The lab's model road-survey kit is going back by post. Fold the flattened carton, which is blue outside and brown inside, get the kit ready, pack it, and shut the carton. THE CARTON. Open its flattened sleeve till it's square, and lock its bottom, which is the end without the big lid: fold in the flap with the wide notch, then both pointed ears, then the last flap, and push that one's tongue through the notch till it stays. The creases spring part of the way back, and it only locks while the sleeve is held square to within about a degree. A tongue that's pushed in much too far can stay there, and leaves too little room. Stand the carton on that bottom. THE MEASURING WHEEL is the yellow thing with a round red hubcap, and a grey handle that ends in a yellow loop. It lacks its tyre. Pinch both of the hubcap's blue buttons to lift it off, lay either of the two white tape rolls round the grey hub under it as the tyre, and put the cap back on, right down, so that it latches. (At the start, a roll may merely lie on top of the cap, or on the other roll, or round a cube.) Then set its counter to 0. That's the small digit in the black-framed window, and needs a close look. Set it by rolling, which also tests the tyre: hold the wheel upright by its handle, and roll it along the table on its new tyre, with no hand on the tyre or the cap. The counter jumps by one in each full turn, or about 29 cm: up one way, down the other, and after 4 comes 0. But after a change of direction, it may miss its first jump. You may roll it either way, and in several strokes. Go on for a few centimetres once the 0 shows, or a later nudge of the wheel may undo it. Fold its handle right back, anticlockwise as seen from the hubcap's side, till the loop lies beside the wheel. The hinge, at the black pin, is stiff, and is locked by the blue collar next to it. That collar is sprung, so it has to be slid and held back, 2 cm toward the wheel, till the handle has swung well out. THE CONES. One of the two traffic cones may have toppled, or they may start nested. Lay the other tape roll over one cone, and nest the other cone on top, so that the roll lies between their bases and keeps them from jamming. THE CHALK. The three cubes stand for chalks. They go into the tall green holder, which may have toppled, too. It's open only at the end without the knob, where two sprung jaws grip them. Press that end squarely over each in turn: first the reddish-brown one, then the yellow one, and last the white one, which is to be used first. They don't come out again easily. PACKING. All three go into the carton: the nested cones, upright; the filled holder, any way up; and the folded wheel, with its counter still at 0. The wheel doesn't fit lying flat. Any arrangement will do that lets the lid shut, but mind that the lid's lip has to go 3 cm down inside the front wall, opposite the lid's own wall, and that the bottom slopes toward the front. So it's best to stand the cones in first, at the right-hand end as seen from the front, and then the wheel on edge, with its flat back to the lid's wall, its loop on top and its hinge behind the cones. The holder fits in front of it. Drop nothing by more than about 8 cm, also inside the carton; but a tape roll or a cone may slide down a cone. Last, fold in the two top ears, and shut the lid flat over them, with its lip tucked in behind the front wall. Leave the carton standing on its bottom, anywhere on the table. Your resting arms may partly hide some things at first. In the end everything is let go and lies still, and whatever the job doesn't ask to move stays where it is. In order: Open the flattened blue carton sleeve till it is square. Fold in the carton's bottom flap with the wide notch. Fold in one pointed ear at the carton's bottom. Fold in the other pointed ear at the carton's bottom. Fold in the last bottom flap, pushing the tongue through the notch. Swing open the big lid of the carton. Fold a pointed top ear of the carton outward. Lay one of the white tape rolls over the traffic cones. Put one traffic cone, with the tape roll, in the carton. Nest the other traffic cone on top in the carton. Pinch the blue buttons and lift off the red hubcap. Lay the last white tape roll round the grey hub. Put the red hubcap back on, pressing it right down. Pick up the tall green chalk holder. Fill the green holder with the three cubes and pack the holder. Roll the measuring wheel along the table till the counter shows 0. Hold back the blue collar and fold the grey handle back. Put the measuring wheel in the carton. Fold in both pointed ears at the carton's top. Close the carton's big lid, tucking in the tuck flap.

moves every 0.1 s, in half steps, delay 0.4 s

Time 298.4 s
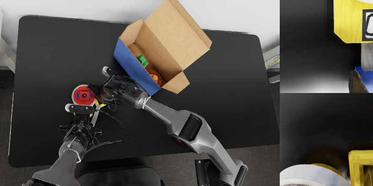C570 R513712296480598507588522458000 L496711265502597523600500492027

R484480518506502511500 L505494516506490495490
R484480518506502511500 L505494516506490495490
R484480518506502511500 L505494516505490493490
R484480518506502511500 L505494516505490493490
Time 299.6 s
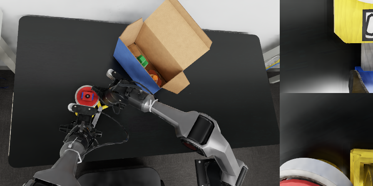C570 R515712295476597509587526457000 L497711265502597523599501486027

R490482513505500506500 L505494516506494495490
R490484513505500506500 L505494516506494495490
R490484513505500506500 L505494516506494495490
R490484513505500506500 L505494516505492493490
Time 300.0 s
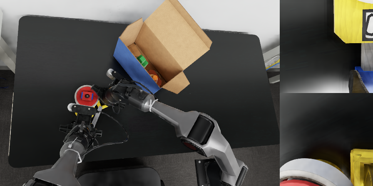C570 R514711295475596510586526457000 L496711265502597523599501487027

R490484513505500506500 L505494516506494495490
R490484513504500505500 L504494515505496496490
R490486510 L503494513505494496490
R492486509 L503494513503496497490
R491486508 L505494512
R491488508 L503494510
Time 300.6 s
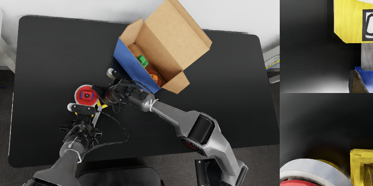C570 R514711296475596510586527457000 L497711266502597524599501488027

R491488508 L502494512
R491488508 L502494512
R491486508 L502496512
R491486508 L503494510
R492488506 L503496510
R491490505 L503496510
R491490505 L503496510
R492490506 L503496510
R491490505 L503496510
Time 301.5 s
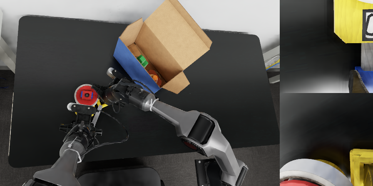C570 R514711296474596510586528457000 L497710266502597524599500489027

R491490505 L502496509
R491490505 L502496509
R493490504 L502496506
R491490502 L502496506
R491492502 L502496506
R491492502 L502498506
R506462495 L502498506
R521434488 L502496506
R537414475 L502496506
R543412465 L502496506
R533416458501488504514 L504496507
